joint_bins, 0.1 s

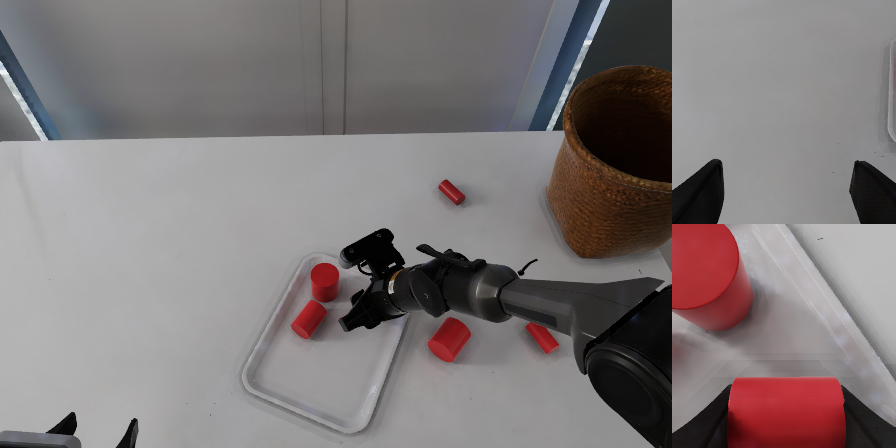R joints 37 116 -66 5 15 -4, 385 -37 31, 40 28 -87, 56 -83 -1, 48. L joints -6 2 2 1 28 -4, 168 288 134, 89 -5 -45, -9 -99 -8, 69. Camera -13 28 730, 62 -1 -79, -2 -100 0

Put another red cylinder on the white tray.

128 128 128 128 128 128 16 129 127 128 126 129 130 178
